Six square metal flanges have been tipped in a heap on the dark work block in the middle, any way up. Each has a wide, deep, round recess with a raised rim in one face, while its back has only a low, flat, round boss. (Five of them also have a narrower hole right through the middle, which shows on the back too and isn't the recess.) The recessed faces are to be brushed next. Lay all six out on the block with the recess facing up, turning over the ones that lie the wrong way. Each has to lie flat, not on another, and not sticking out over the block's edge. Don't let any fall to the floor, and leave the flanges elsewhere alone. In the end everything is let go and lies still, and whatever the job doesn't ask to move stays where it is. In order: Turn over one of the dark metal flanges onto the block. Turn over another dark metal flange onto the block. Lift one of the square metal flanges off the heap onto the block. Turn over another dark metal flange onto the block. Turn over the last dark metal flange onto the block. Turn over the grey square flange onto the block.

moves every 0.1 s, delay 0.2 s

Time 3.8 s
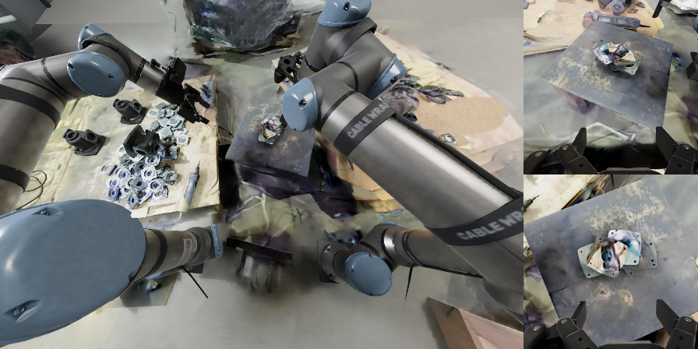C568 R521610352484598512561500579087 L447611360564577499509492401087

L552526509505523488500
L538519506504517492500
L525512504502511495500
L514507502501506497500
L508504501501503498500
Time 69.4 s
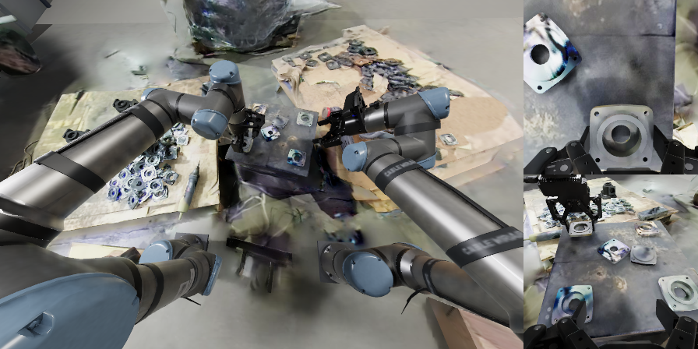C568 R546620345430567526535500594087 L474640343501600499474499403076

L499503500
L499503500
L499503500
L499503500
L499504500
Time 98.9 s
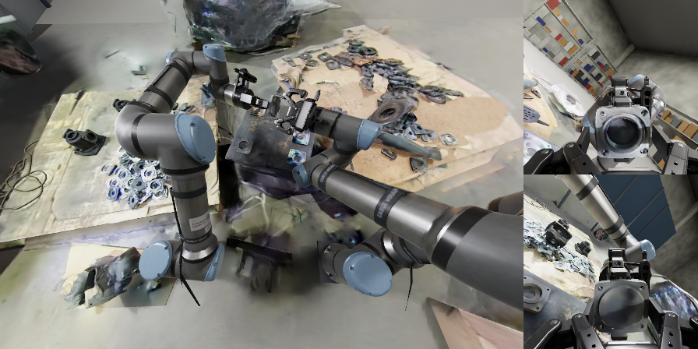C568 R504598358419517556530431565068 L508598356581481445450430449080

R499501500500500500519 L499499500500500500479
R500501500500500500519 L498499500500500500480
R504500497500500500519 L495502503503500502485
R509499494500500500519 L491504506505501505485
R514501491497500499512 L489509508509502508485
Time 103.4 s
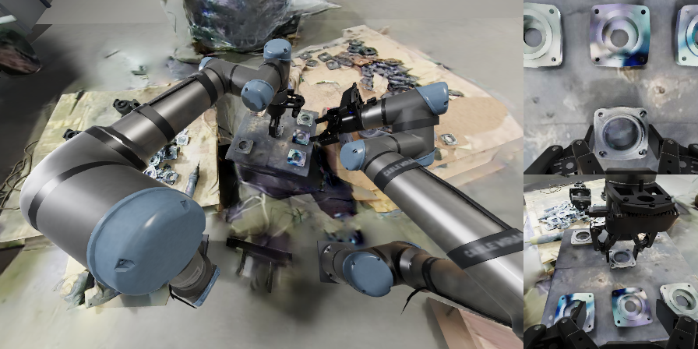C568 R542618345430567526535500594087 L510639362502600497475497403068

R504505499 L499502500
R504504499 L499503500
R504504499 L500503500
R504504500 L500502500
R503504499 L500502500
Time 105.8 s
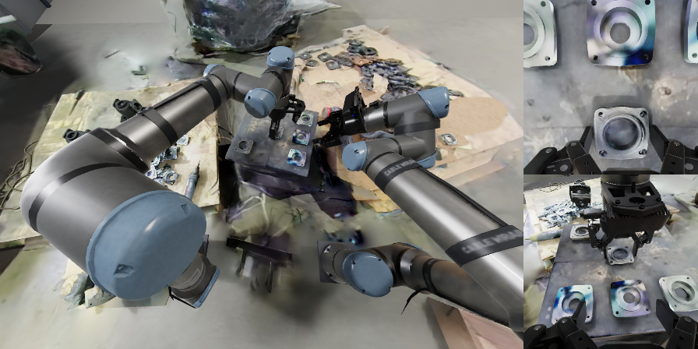C568 R546621345430567526535500594087 L510642362500600500474500403082

L500438500
L500432500
L500441500
L500451499
L500467499
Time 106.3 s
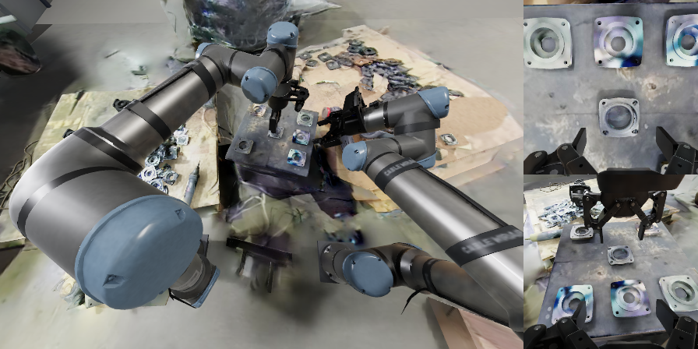C568 R546621345430567526535500594087 L510628362500600500474500403088

L500479499
L500488499
L500493500
L500496500
hold
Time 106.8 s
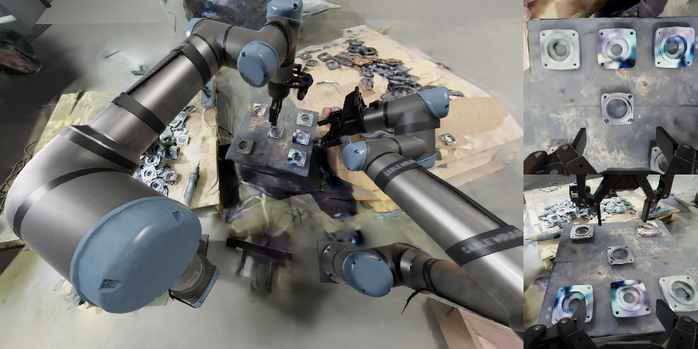C568 R546621345430567526535500594087 L510618362500600500474500403088

hold
hold
L500502500
L500502500
L500502500
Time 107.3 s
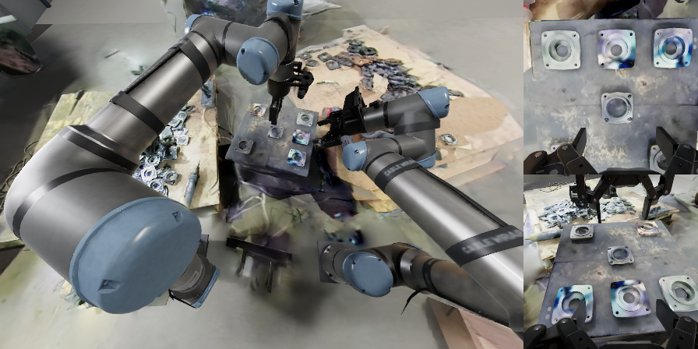C568 R546621345430567526535500594087 L510617362500600500474500403088

L500502500
hold
hold
hold
hold
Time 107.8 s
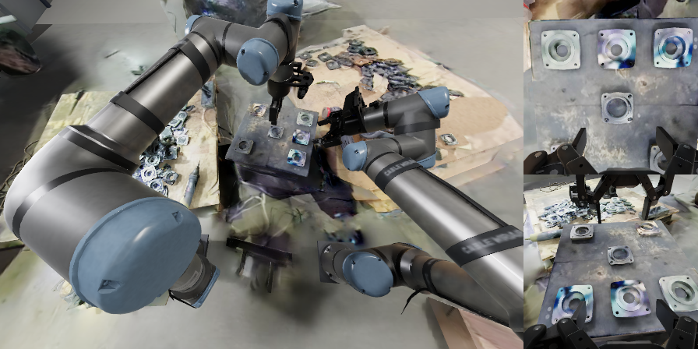C568 R546621345430567526535500594087 L510617362500600500474500403088

hold
hold
hold
hold
hold
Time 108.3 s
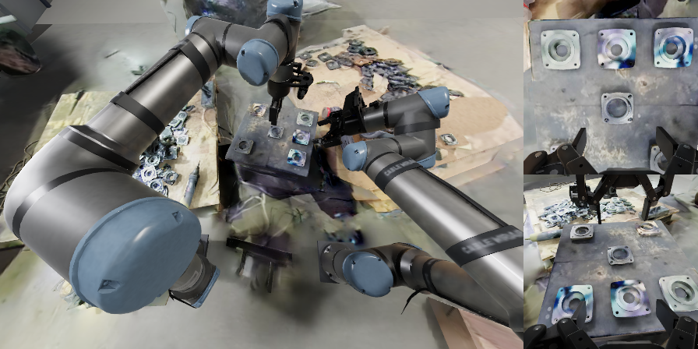C568 R546621345430567526535500594087 L510617362500600500474500403088

done
